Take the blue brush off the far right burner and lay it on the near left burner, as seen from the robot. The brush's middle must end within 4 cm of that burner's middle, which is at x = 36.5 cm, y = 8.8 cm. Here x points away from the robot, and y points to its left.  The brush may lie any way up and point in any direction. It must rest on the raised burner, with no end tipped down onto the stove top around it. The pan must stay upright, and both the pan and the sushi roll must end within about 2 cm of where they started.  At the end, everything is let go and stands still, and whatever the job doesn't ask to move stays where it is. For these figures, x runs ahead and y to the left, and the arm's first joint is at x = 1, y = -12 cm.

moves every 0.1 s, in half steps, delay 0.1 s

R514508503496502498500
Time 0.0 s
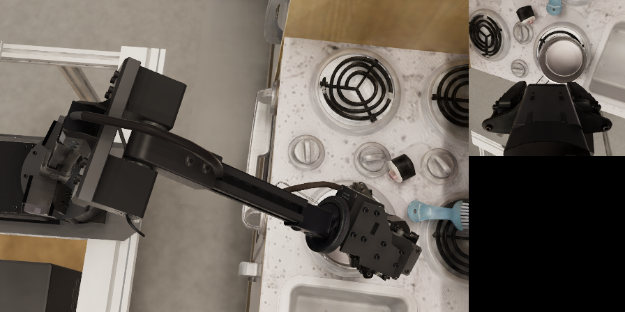C575 R534679276500595530493470595051

R521524508494504499500
R550540516485508495500
R569560524479510494500
R582574533477510493500
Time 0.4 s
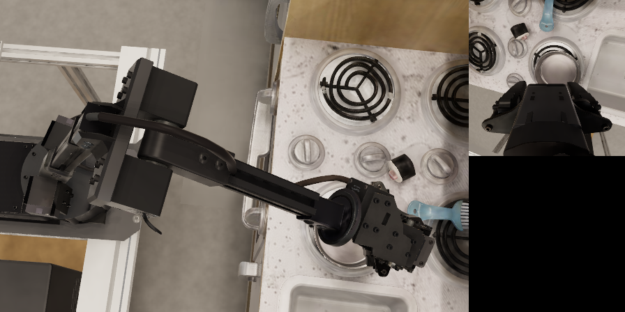C575 R542682276508597522498478597051

R587578537475508492500
R578576537479506494500
R567572536479506496500
R545558527485504499500
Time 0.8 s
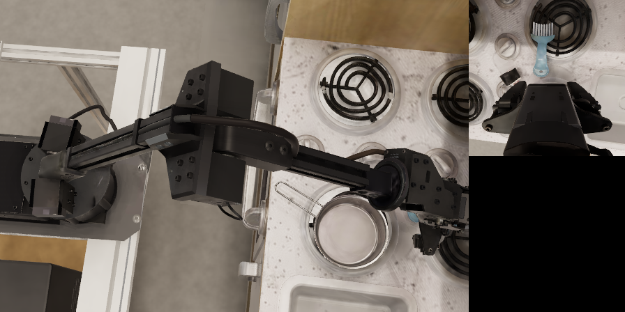C575 R560692280519598505505494600051

R525544522491502500500
R507530513
R499518506
R496514503
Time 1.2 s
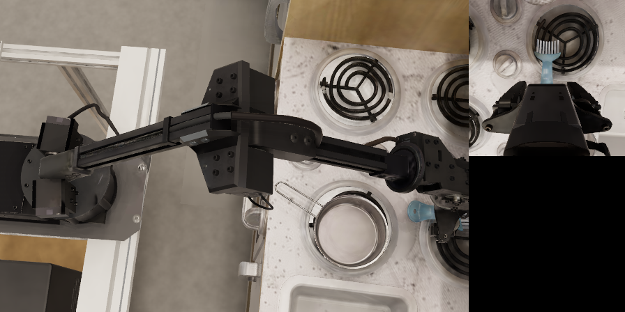C575 R566697283521598499507499600051

R496512500
R496514500
R496512500
R495510502
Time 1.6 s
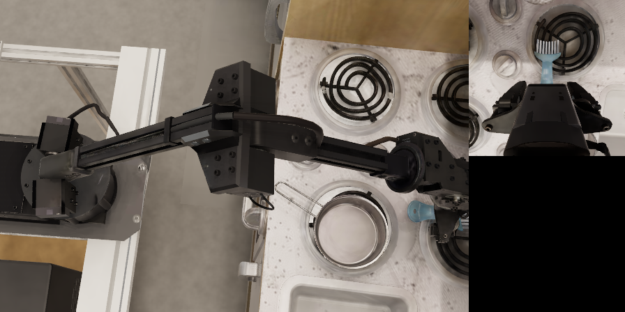C575 R566698282520598499507500600051

R497506501
hold
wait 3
R513516497
R523530494499502502500
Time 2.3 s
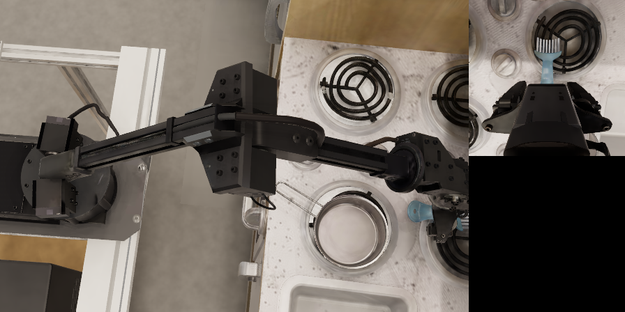C575 R566699283520598499507500600051

R519536494
R507534495
R501526498
R499518497
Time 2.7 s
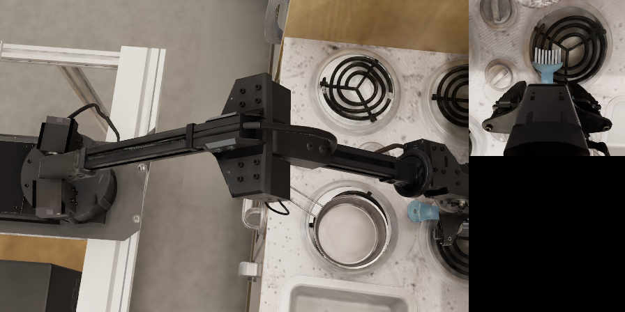C575 R569705282519598498508500600051

R500510496502502501460
R502502496500502500460
R502500496500502500463
R503498499500500500481
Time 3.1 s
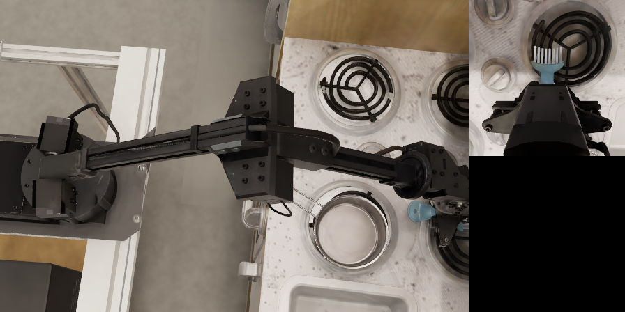C575 R569707282518598498508500600020

R501498498500500500481
R499498497500500500481
R501484498
R498472499
R497456501
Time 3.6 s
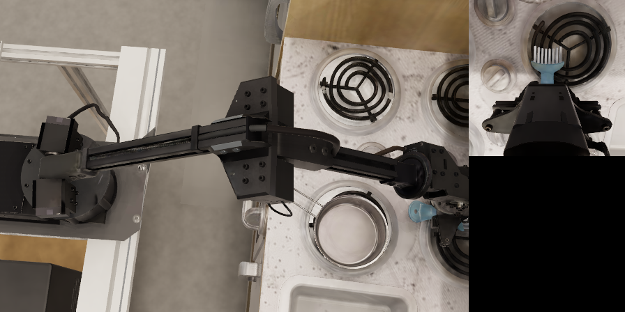C575 R569707282518598498508500600020

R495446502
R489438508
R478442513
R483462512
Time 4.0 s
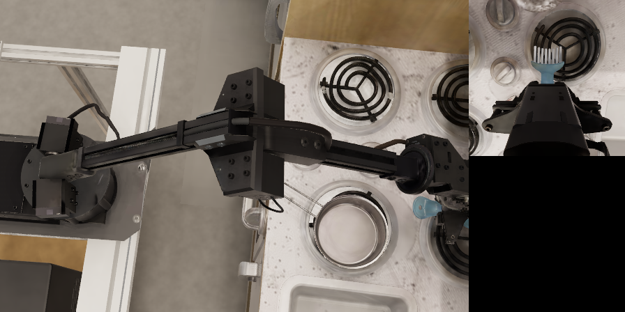C575 R568699283519598498509500600020

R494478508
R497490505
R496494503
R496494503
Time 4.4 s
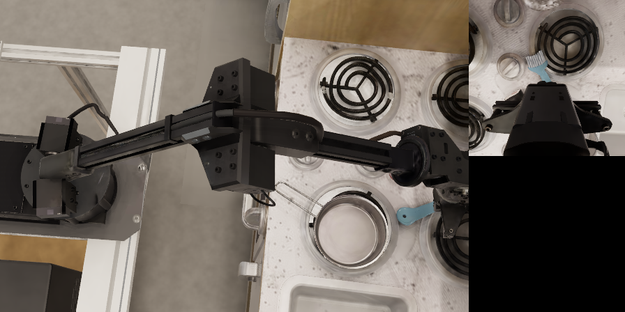C575 R567695284520598498508500600000

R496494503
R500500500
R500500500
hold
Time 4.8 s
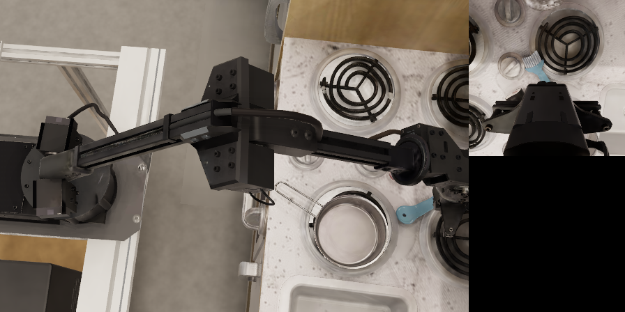C575 R567695284520598498508500600000

hold
R500508500490492502528
R501516503481482506528
R500524509478478509520
R500526513478476509500
R503532513478476512500
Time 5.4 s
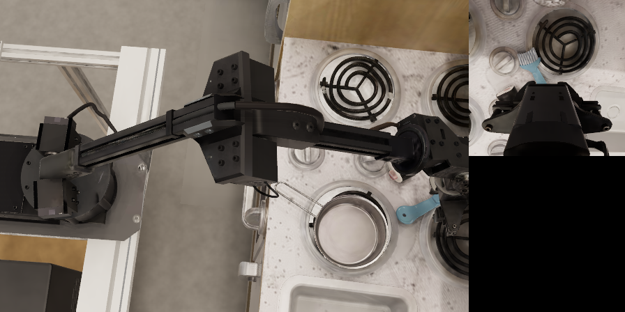C575 R566696283517598487497514599027

R503534513478478512500
R502534510481482511500
R499530511486484511500
R503526508489488508500
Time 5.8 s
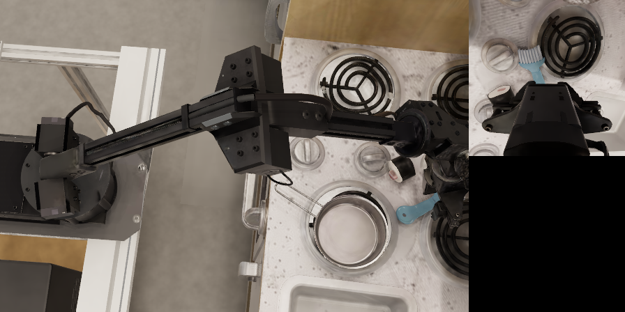C575 R567701285513596475484527595027

R502522505492490507500
R500522504494494508500
R501522503494494508500
R502522501494494508500
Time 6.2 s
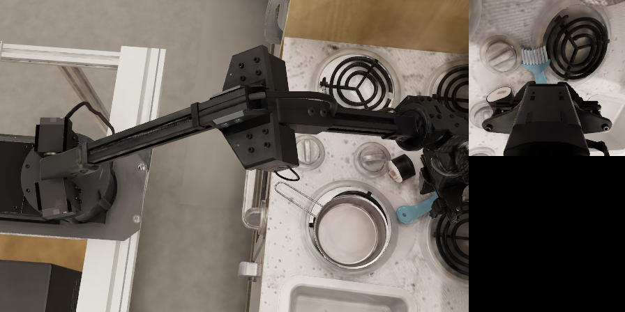C575 R567704285510595470479531593027

R501520503495496506500
R501514503496496503500
R501508503
R500506500
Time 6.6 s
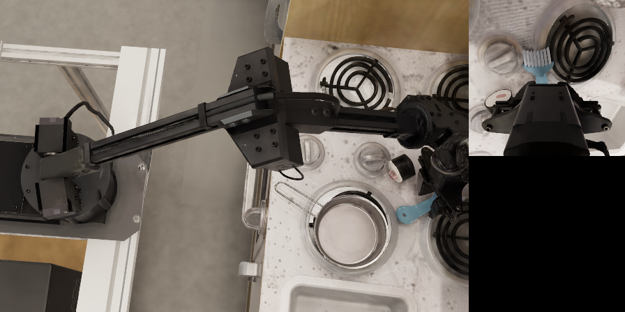C575 R567706285508594467476534591027

R500506500
R500506500
R500504500
hold
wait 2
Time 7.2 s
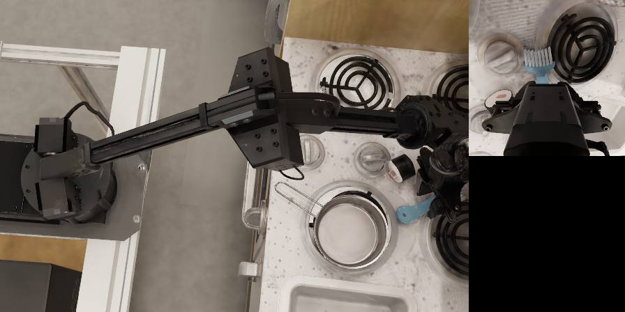C575 R567707285507594467476534591027

hold
R500506500
R500512500
R500514500
R500514500
R502514501
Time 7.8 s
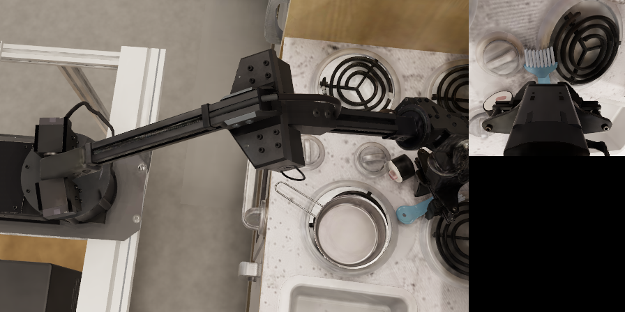C575 R566709285507594467475534591027

R500512500
R500510500
R502506501
hold
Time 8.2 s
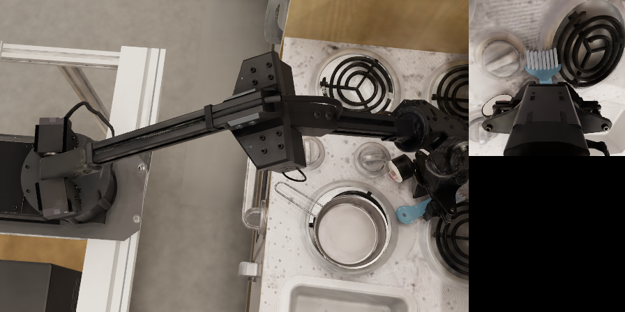C575 R566711285507594467474534591027

hold
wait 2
R504498502
R505496503
R505500503
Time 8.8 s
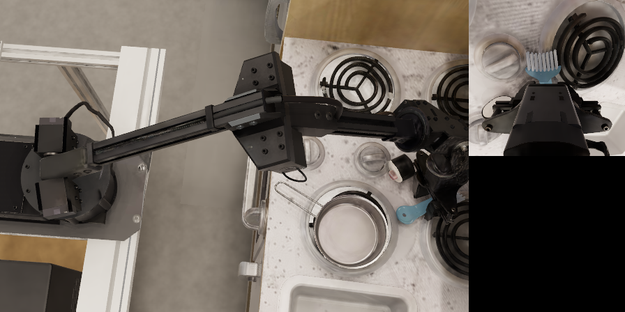C575 R567711286508594467475534591027

R504504502
R501508503
R498508499
R498506499
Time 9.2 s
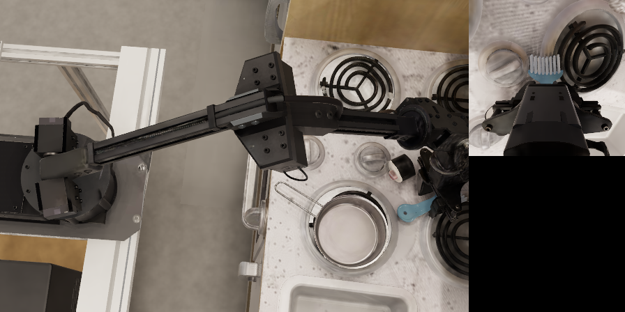C575 R568711286509594467475534590027

R497504496
R497502496
R497502496
R497502496
R496504498
hold
R496500498
R490502497
R492500498501500503494
R496498498500500500494
R496498498500500500489
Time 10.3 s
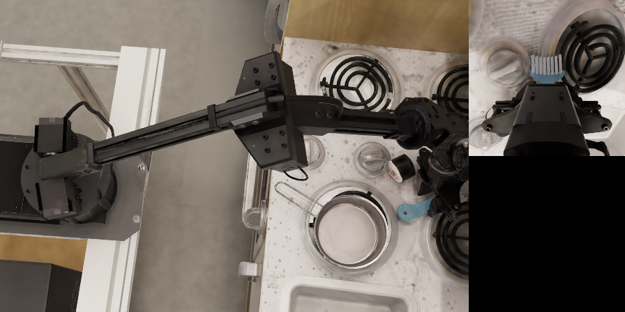C575 R568711286509594467474534590024

R496500500499500502489
R496500500499500502490
R495500502502500501491
R497500501500500500494
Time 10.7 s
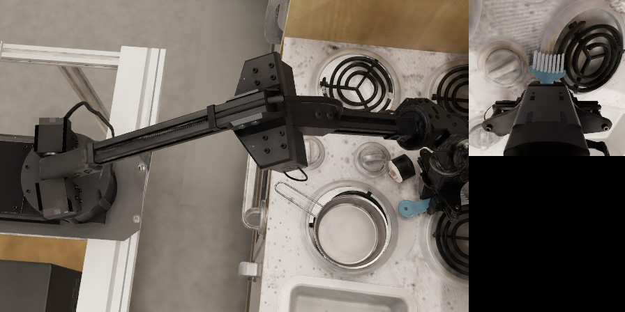C575 R568711286509594467474534590016

R498500499500500500495
R500500500500500500504
hold
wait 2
R501494498498502499514
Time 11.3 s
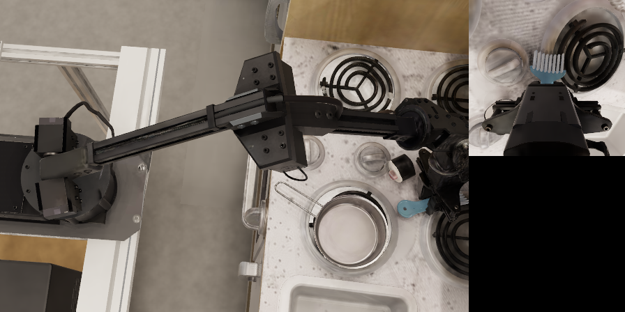C575 R568711286509594467474534590016

R503488499496502498507
R503490499488506494500
R505490498479510489500
R503500504486504493500
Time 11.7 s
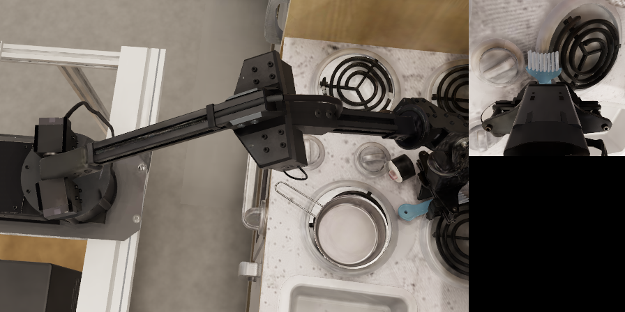C575 R568710285510592462479540589023

R501508507495500497500
R502506505
R504504502498500499494
R504502502498500499494
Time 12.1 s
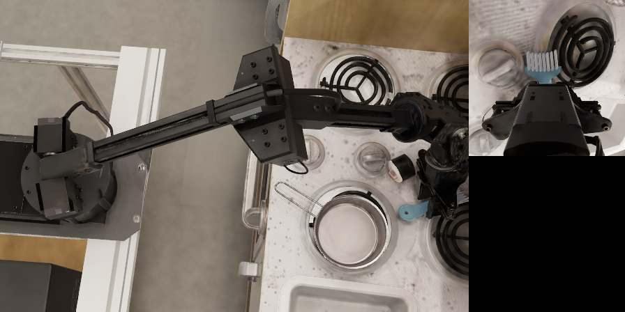C575 R568711285510590458481543588021

R504500502498500499489
R504500502499500497490
R504500500499500497491
R502500501498500499494
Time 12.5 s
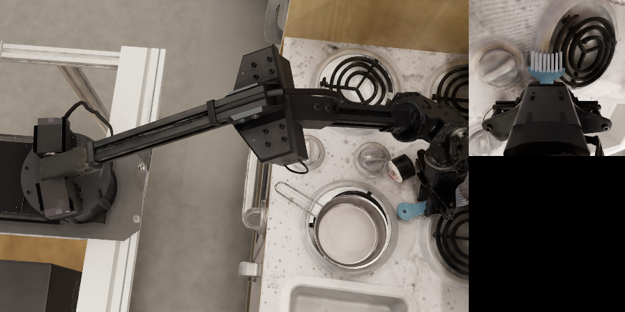C575 R568711285510590457481544588017

R502500501498500499494
R500502500500500500504
hold
hold
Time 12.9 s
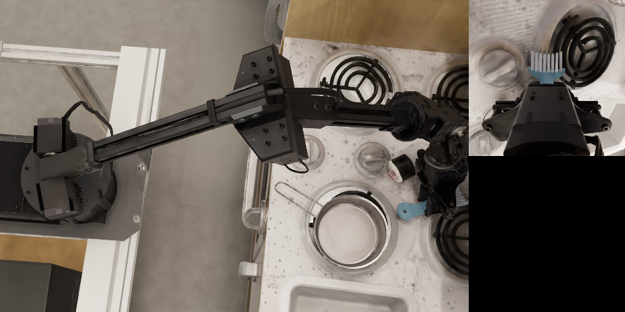C575 R568711285510590457481545587017

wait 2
R500492500
R500486500
R502476501
R503468499
R503476499
R504480500
R504486500
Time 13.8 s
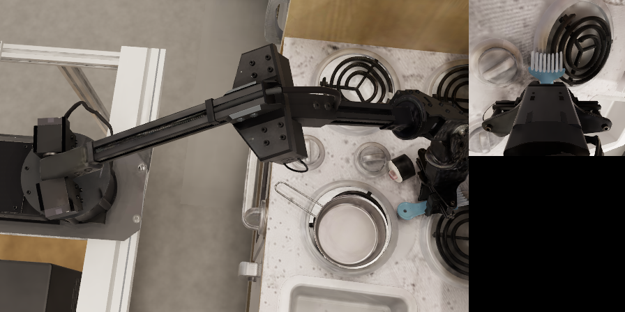C575 R567709285510589456481545587017

R503488499
R503486499
R503488499
R503490499
R500494500
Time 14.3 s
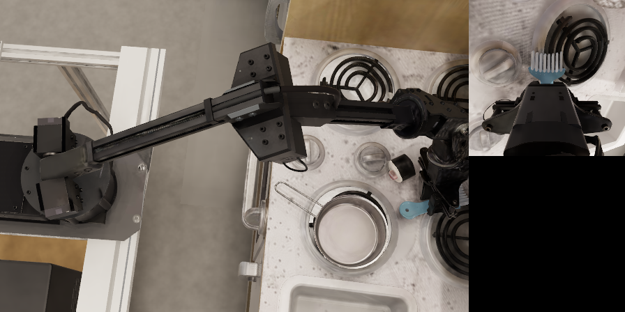C575 R568708285510589456482545587017

hold
hold
hold
hold
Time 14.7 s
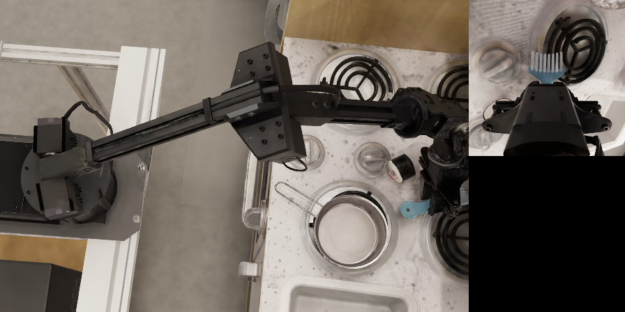C575 R568708285511589456482545587017

R498490504504498497500
R497478505509496496500
R488458528520492497500
R482442545528488494500
R472452569530488499500
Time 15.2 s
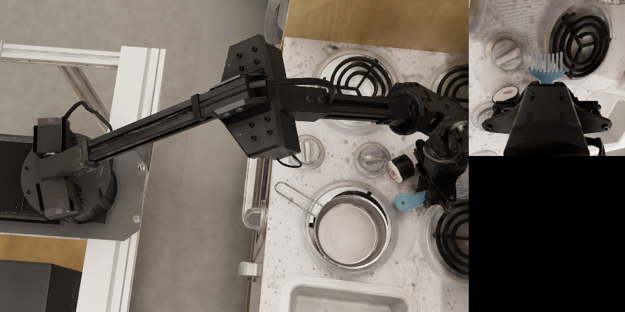C575 R565704288511593465478537590017

R463466587531488505500
R455486603526486511500
R452494608522486514500
R451500610519486516500
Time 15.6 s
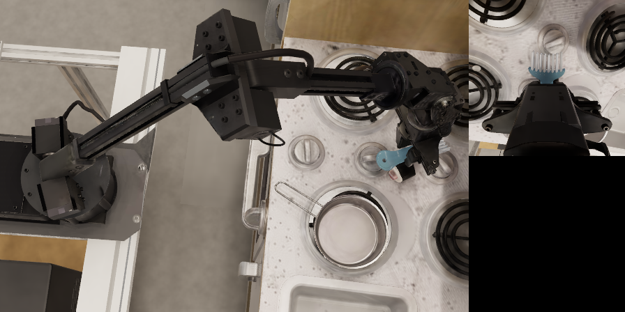C575 R557699304508599485470517594017

R449504606514486516500
R452518595510488516500
R456532587508490515500
R469542561504492509500
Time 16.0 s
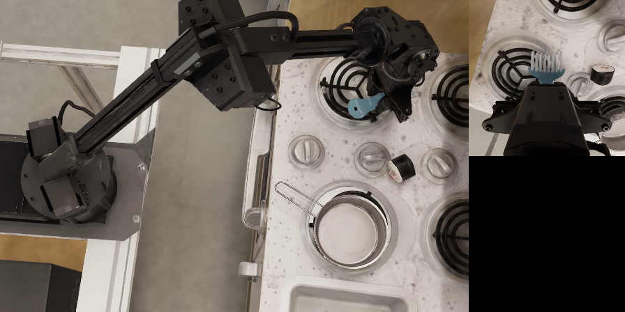C575 R549699322499600495463504593017

R480552535501494507500
R490540515
R496530507
R502514505
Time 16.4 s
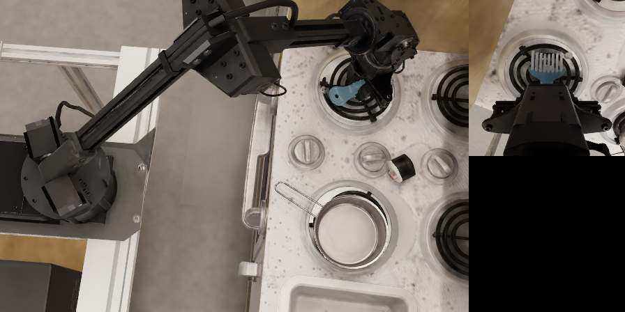C575 R544706328493600496459501591017

R502508505
R504506506
R502508505
R502506505
R502506505
R503504504
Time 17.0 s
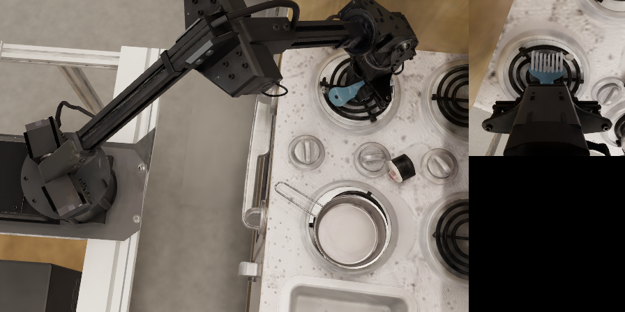C575 R544707328493600496459501591017

R501504503
hold
hold
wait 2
R500498500500500500534
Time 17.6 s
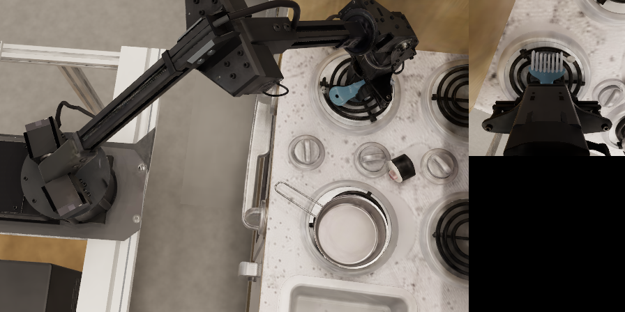C575 R544707328494600496459501591017

R500498500500500500534
R500496500500500500523
R500496500500500500505
R498466499
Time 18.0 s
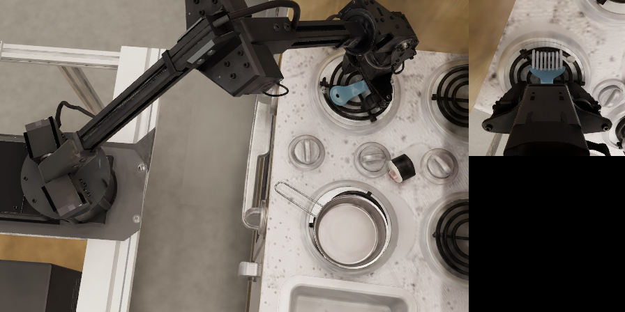C575 R544707328494600496459501591049

R495436497
R485410495
R479390492
R482428491
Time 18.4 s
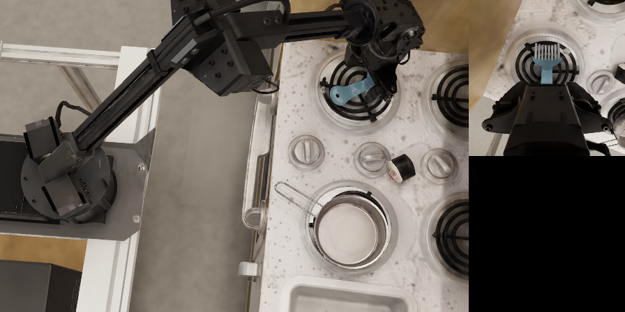C575 R543697328494600496459501591049

R493466496
R496492496
R494496495
R494496495
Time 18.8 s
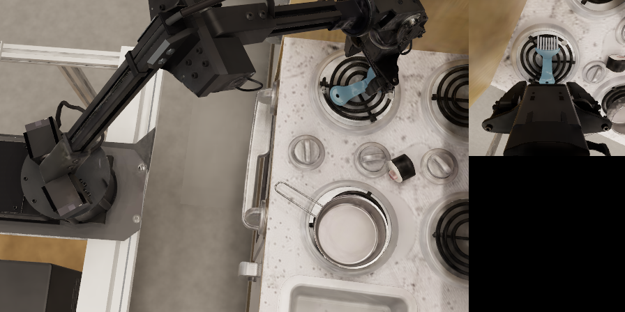C575 R542691327495600497459501591049

R497496496
hold
hold
hold
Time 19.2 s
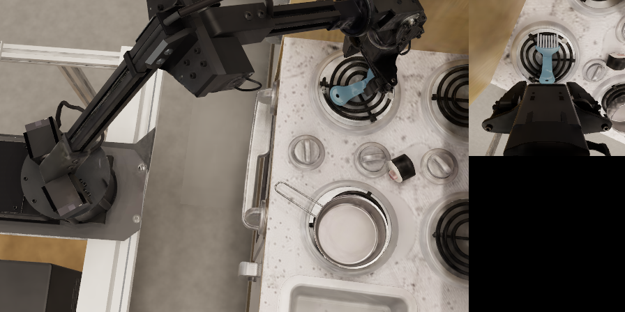C575 R542690327495600497459501591049

hold
hold
hold
hold
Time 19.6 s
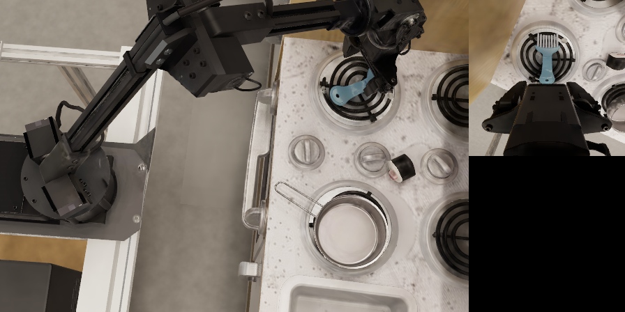C575 R542690327495600497459501591049

hold
hold
hold
hold
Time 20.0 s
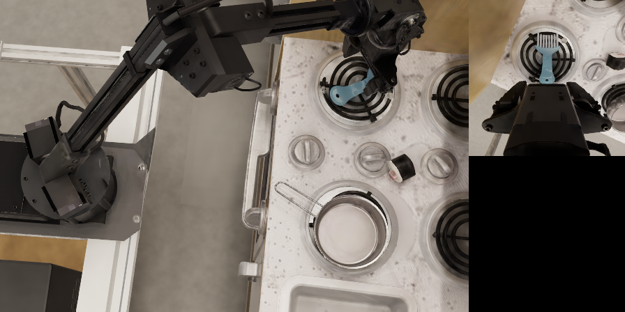C575 R542690327495600497459501591049

hold
hold
hold
hold
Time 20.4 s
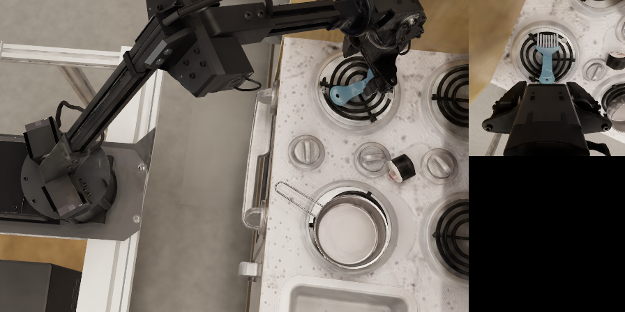C575 R542690327495600497459501591049

done
